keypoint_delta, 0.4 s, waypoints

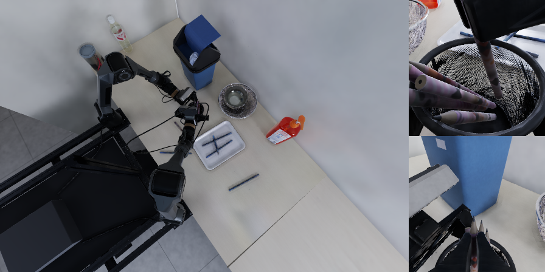R -51 765 365, 13 32 94, 99 0 -13, 7. L -56 844 372, 72 41 -56, -61 0 -79, 86. Camera 911, 0 97 26, 100 0 0

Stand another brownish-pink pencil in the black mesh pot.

R504519503510492501497492502 L500500500510500512490500487
